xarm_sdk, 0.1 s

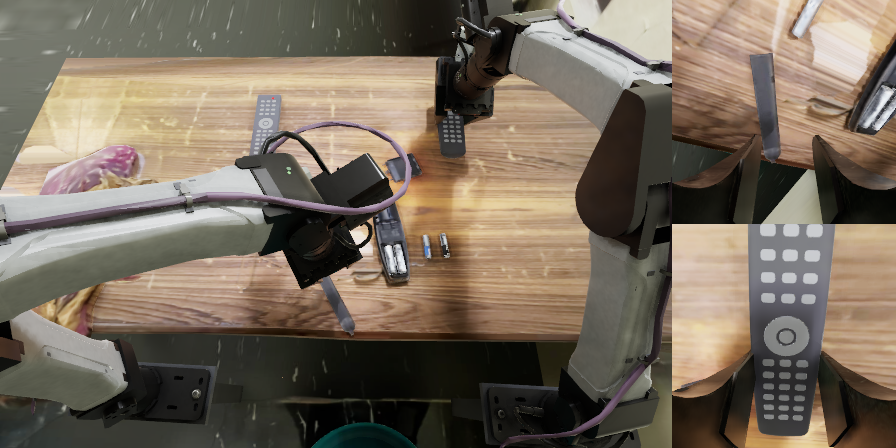R 512 -184 54, 47 6 -88, 3 -100 -5, 48. L 188 31 68, 27 -1 -96, 47 -87 14, 42. Camera 8 0 594, 44 5 -90, 6 -100 -2
right.set_servo_cartesian([512.0, -184.0, 54.0, -176.6, -28.0, 0.3])
right.set_gripper_position(469)
left.set_servo_cartesian([188.3, 31.3, 68.1, 171.6, -13.2, 30.3])
left.set_gripper_position(410)

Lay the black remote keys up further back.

right.set_servo_cartesian([505.1, -188.1, 17.6, -179.4, -26.0, 1.7])
right.set_gripper_position(40)
left.set_servo_cartesian([185.9, 43.3, 41.5, 174.3, -15.1, 31.7])
left.set_gripper_position(405)
